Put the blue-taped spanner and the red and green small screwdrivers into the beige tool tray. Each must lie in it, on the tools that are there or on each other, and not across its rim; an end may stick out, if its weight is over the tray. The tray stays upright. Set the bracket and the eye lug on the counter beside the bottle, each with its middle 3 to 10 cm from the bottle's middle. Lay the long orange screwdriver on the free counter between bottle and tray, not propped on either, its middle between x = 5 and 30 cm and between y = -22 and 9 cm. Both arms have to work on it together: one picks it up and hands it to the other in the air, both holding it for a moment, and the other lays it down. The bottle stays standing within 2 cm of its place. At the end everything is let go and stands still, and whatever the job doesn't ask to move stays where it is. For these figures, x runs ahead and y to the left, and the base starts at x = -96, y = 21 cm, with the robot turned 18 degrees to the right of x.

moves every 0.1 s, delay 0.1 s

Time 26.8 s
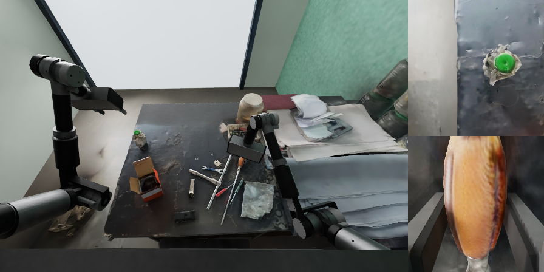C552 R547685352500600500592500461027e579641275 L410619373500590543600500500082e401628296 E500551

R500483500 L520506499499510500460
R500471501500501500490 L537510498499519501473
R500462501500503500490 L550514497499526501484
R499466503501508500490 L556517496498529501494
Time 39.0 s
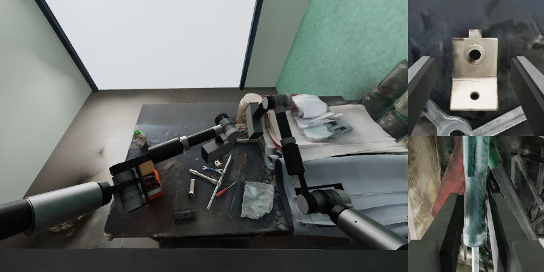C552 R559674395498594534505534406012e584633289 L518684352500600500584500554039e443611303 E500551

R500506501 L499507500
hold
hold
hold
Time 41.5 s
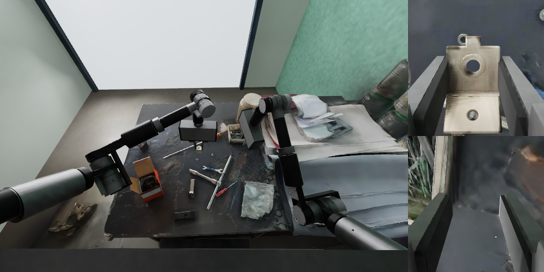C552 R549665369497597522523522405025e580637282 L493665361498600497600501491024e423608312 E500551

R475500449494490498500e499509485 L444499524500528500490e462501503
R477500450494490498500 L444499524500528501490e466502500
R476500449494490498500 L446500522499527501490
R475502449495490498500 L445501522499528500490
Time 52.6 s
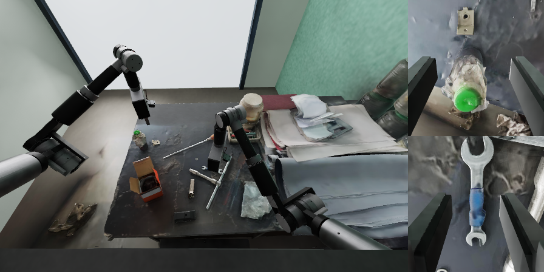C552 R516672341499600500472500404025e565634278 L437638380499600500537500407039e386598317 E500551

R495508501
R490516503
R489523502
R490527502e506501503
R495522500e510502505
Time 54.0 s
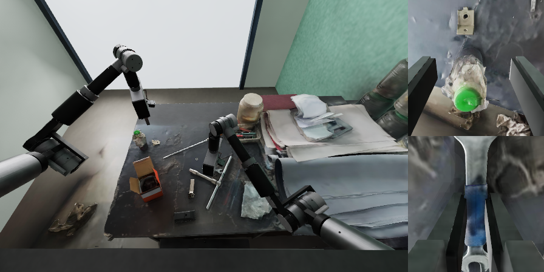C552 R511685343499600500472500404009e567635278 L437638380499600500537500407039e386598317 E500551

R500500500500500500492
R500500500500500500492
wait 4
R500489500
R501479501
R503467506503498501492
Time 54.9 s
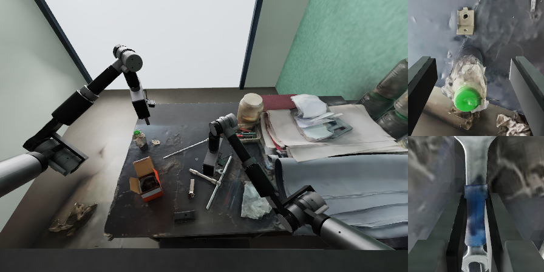C552 R512683342500600499472499404009e567635279 L437638380499600500537500407039e386598317 E500551

R505459509505496501492
R514465521506494502492e520493522
R522473533507493503492e529493526
R534485546509493502492
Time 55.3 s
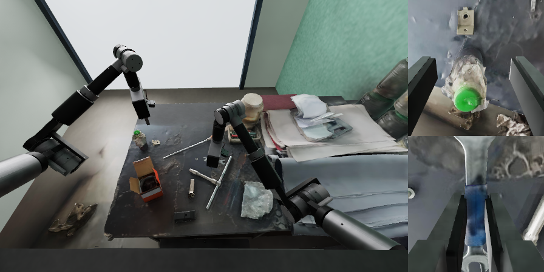C552 R515668348497600506479505402009e572632285 L437638380499600500537500407039e386598317 E500551

R537493551510492502492
R541498553510491502492
R540499553510491503492
R541500553509492503492
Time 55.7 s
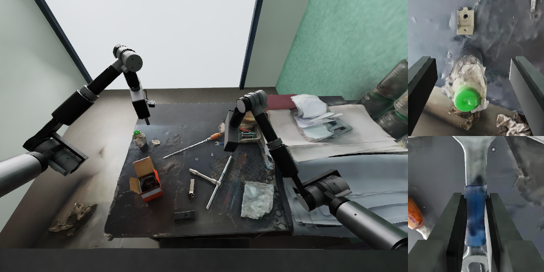C552 R530665370491598520492519402009e585631292 L437638380499600500537500407039e386598317 E500551

R541500552509492503492
R538506550509493503492
R535512547507493502492
R524522532503496501492
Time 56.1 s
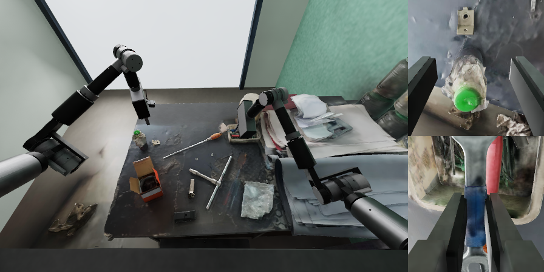C552 R545667392483593531504532405009e597629296 L437638380499600500537500407039e386598317 E500551

R514528520e498500500
R505523509e494502497
R499516502
R499507500
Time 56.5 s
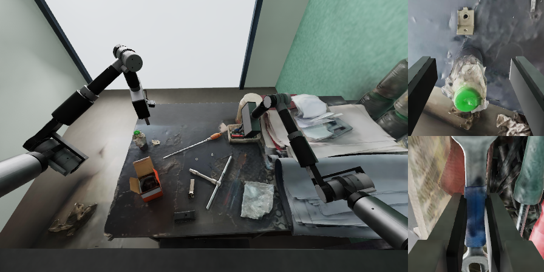C552 R551676400482593532505534406009e599629297 L437638380499600500537500407039e386598317 E500551

R500502500
R501501500
hold
hold
R499500500500500500514
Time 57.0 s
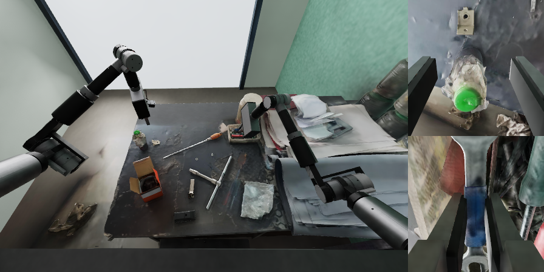C552 R551677400481593533505534406009e599629296 L437638380499600500537500407039e386598317 E500551

R500500500500500500513
hold
hold
hold
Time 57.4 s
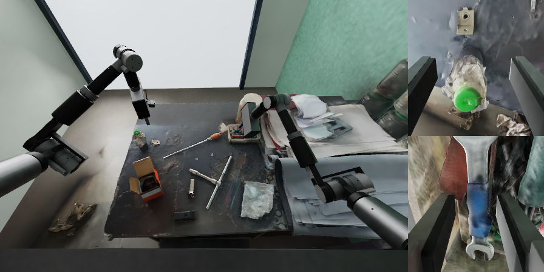C552 R551677400482593533505534406022e599629296 L437638380499600500537500407039e386598317 E500551

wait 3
R500490499
R501480497
R502474493499501498500
R503471490498503495500
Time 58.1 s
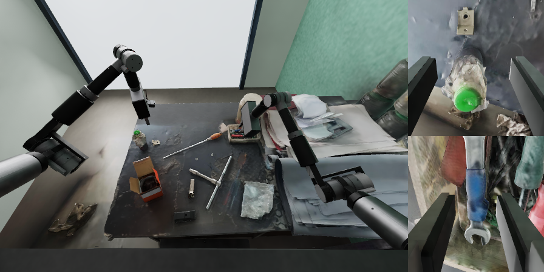C552 R551673398482593531505533406022e599628297 L437638380499600500537500407039e386598317 E500551

R505480478497504491500
R506490466495505488500
R507497452493507485500
R509498443492508482500
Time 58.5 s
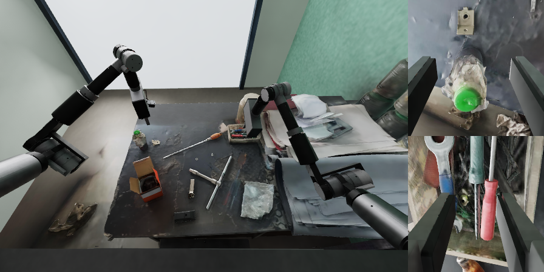C552 R555665387499597526501526403022e597628298 L437638380499600500537500407039e386598317 E500551

R509500440491508480500e482508490
R509499440491508480500e480508489
R507500439491509481500
R508501439491509481500
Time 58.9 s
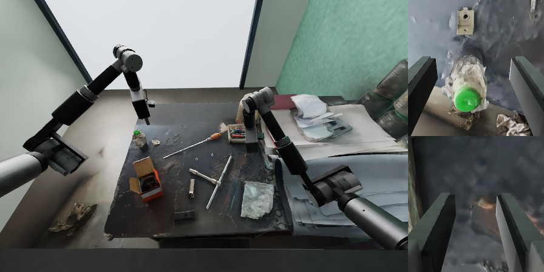C552 R560665361531595510494513401022e591631294 L437638380499600500537500407039e386598317 E500551

R508505443491508482500
R508509447492507483500
R506513458493506486500
R504517469494505489500
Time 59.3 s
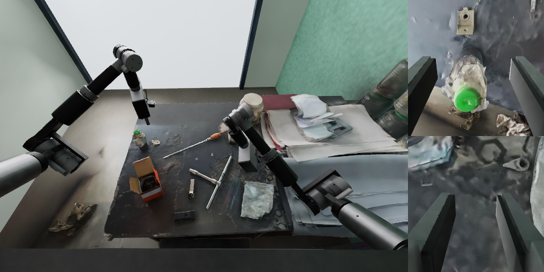C552 R564667337555584494484504401022e587634289 L437638380499600500537500407039e386598317 E500551

R503514480496503492500
R502510487498502495500
R501505494
R500502499
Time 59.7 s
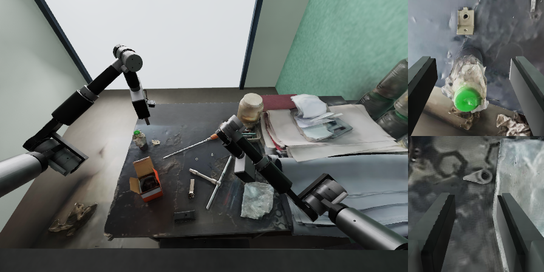C552 R565672330562577487479501402022e585636286 L437638380499600500537500407039e386598317 E500551

hold
hold
hold
R508504498500500500486
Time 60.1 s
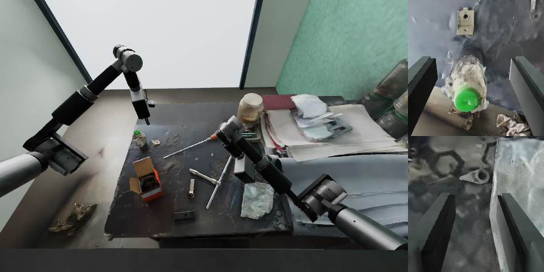C552 R565672329563577487479500402022e585637285 L437638380499600500537500407039e386598317 E500551

R515508497500500500486
R522512496
R526515496
R526517496
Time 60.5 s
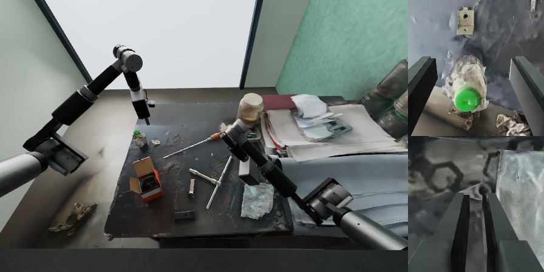C552 R571676328563577487479501402006e590639283 L437638380499600500537500407039e386598317 E500551

R523518496
R515515497
R508512498
R503506499
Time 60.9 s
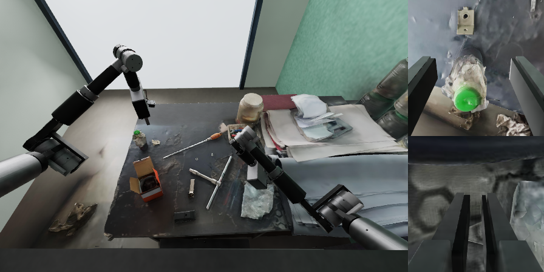C552 R579682327563577487479501402006e596642279 L437638380499600500537500407039e386598317 E500551

hold
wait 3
R501501500
R502501499
R502501499
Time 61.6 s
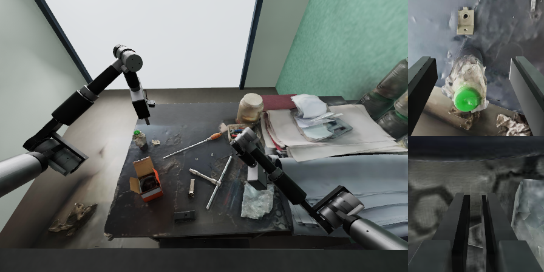C552 R579684327563577487479501402006e597642278 L437638380499600500537500407039e386598317 E500551

R502501500
R501502500
R500502500
R500502500
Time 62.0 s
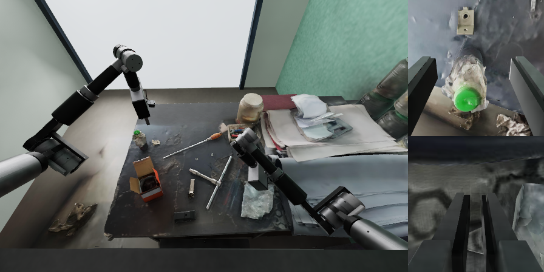C552 R580684327563577487479501402006e597642278 L437638380499600500537500407039e386598317 E500551

R500503500
R500503500
R500500500
R500500500
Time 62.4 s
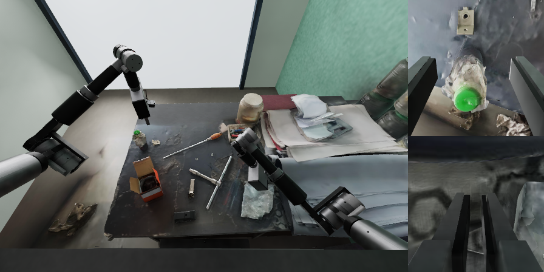C552 R580685327563577487479500402006e597642278 L437638380499600500537500407039e386598317 E500551

R500500500
R500499499
R500498499
hold
R496500502
R492501503
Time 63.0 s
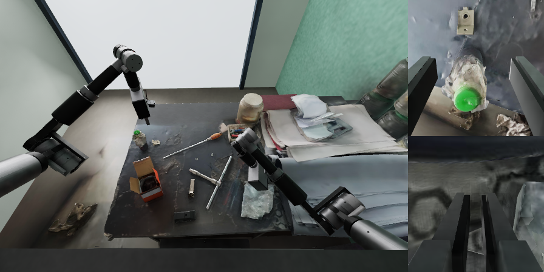C552 R580685327563577487479501402006e597642278 L437638380499600500537500407039e386598317 E500551

R490501504
R488500504
R488500504
R491500503
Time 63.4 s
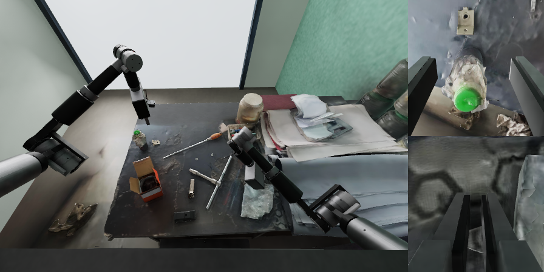C552 R577685328563576487479501402006e594641279 L437638380499600500537500407039e386598317 E500551

R492500502
R492500502
R492500503
R493500503
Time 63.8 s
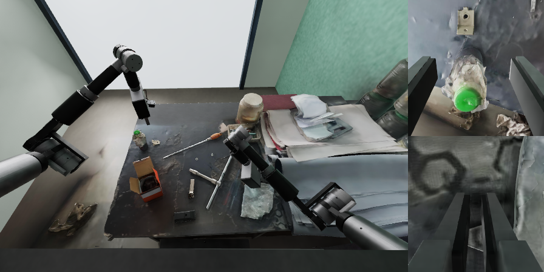C552 R573684329563576487479501402006e591640281 L437638380499600500537500407039e386598317 E500551

R494500502
R494500502
R494500502
R497500501
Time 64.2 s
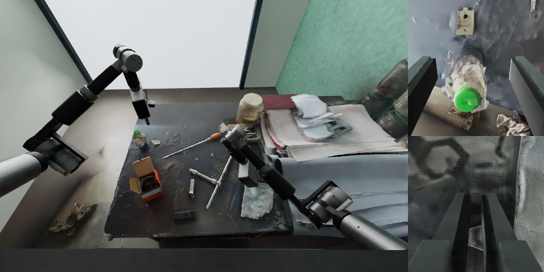C552 R571684330563576487479501402006e588640281 L437638380499600500537500407039e386598317 E500551

R497501501
R496501501
R496500501
R496500502
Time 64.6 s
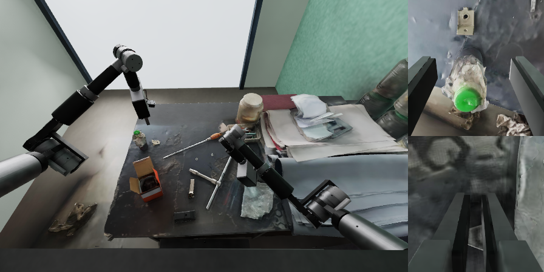C552 R569684330563576487479501402006e587639282 L437638380499600500537500407039e386598317 E500551

R497500502
R497500501
R497500500
R497500501
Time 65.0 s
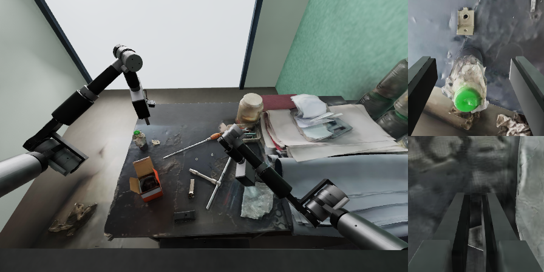C552 R568684331563577487479501402006e586639282 L437638380499600500537500407039e386598317 E500551

R498500501
R498500501
R497501501
R497501501
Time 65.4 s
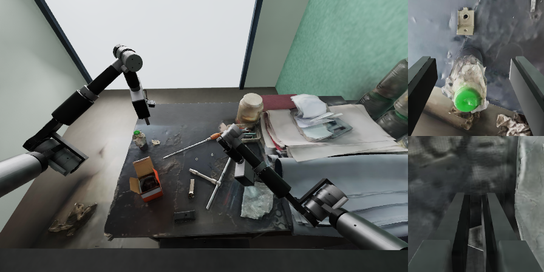C552 R567684331563576487479501402006e585638283 L437638380499600500537500407039e386598317 E500551

R497500501
R498500501
R498500501
R498500500
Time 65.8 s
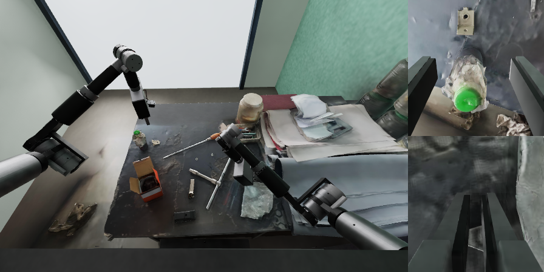C552 R566684332563576487479501402006e584638283 L437638380499600500537500407039e386598317 E500552

hold
hold
hold
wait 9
R498493501499498501522
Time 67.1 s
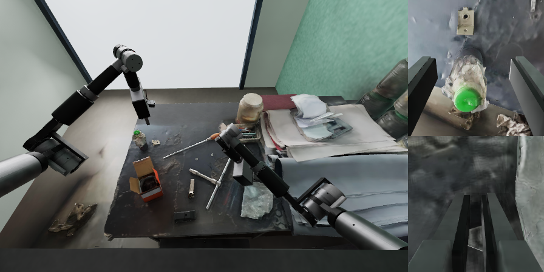C552 R566684332563577487479501402006e584638283 L437638380499600500537500407039e386598317 E500552

R496485501499496502522
R497489501497486506506
R498495501494477510500
R500497500493474511500
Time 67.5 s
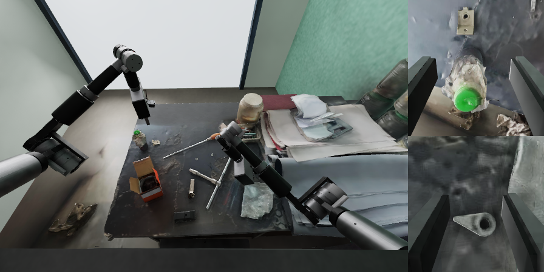C552 R563680332558581493495495400028e587638283 L437638380499600500537500407039e386598317 E500552

R500497500493473512500
R500497500492473512500
R500497500492472512500
R500497500493472512500
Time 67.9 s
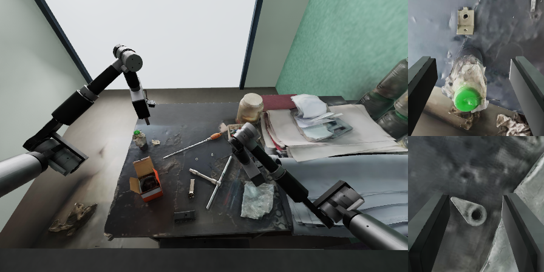C552 R562679332543590504538486409028e599640282 L437638380499600500537500407039e386598317 E500552

R500497500493473512500
R500497500493473512500
R500496500493472512500e524501493
R500496500493473512500e521500494
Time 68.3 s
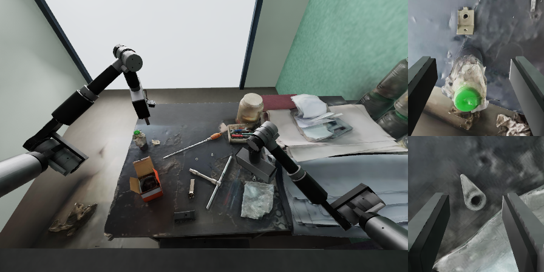C552 R561678332520598507579488440028e612640280 L437638380499600500537500407039e386598317 E500552

R499497499492475512500
R501498500494480509500
R501498500496484507500
R501498500497488505500
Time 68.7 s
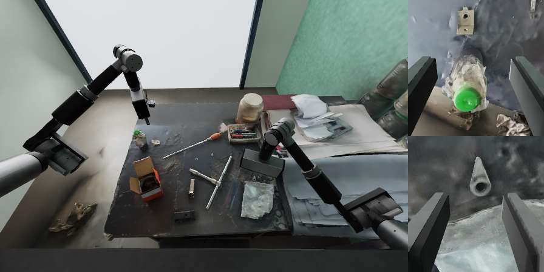C552 R560677331505600502594496467028e619640279 L437638380499600500537500407039e386598317 E500552

R501499501498493503500
R501500500499497502500
R501500500
hold
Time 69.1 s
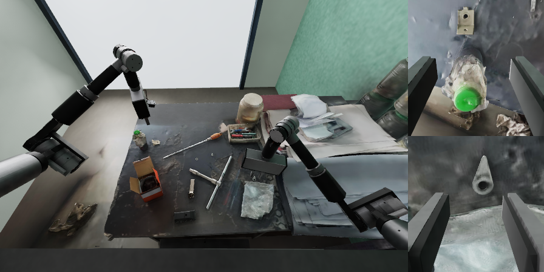C552 R560677331500600499597499475028e621639279 L437638380499600500537500407039e386598317 E500552

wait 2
R502510500500501499500
R503521500500503499500
R502521499
R501517499
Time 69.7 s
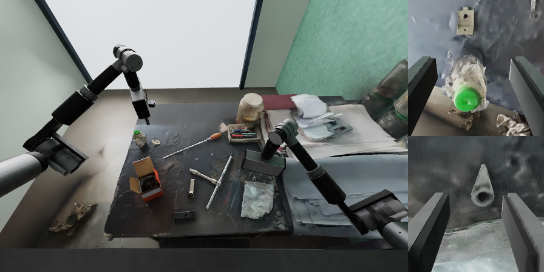C552 R560683331500600500596500473028e622640277 L437638380499600500537500407039e386598317 E500552

R501509499
R501502499
hold
hold
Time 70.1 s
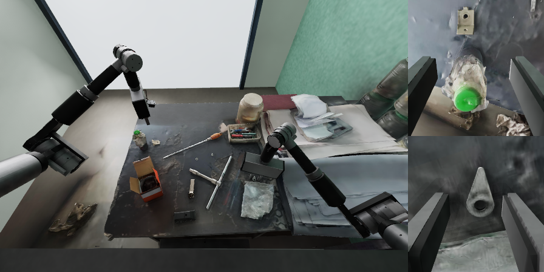C552 R561685331501600500596499473028e622641276 L437638380499600500537500407039e386598317 E500552

R500501500
R500502500
R500503500
R500503500
R500502500
R500502500
R500503500
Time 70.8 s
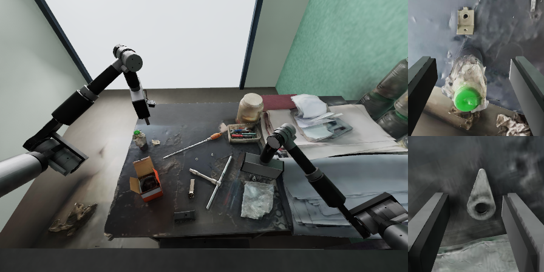C552 R560686331501600500596499473028e622641275 L437638380499600500537500407039e386598317 E500552

R500503500
R500503500
R500500500
R500500500
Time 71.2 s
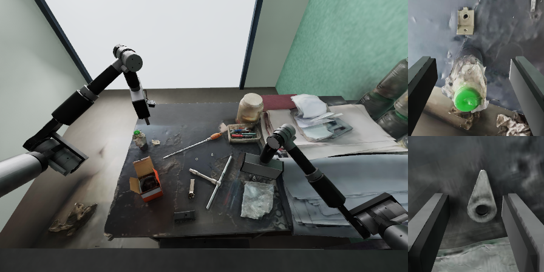C552 R560686331500600500596500473028e622641275 L437638380499600500537500407039e386598317 E500552

R500500500
R500499500
R501498500
R501498499
hold
R500500500500500500472
R500500500500500500472
R500500500500500500486
